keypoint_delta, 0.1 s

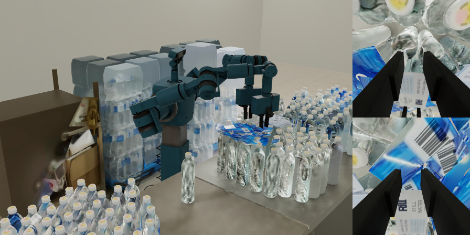R 442 705 1823, 1 100 1, -90 1 -44, 23. L 384 709 1949, -1 99 -17, 90 8 44, 23. Base. Camera 984, 0 34 94, 100 0 0

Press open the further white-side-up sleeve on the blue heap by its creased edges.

R500499500493500504501500508 L501500497496500499505501502 B500500500
